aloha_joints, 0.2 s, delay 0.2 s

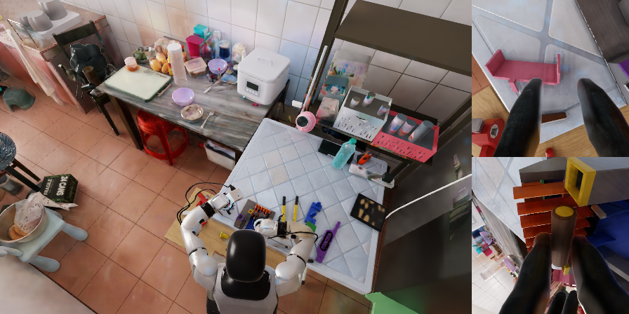R joints -78 -39 72 -21 -88 -71 65, 305 -62 91, 71 2 -71, -68 30 -67, 16. L joints -83 47 -63 13 -54 71 -21, 354 81 80, 28 -24 -93, -80 -60 -8, 29. Camera -139 36 1199, 57 3 -82, 8 -100 2
[-1.454, 0.816, -1.100, 0.225, -0.940, 1.234, -0.366, 0.36, -1.359, -0.679, 1.262, -0.371, -1.533, -1.245, 1.127, 0.20]

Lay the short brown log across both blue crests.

[-1.454, 0.816, -1.100, 0.225, -0.940, 1.234, -0.366, 0.35, -1.321, -0.630, 1.288, -0.331, -1.559, -1.221, 1.169, 0.00]
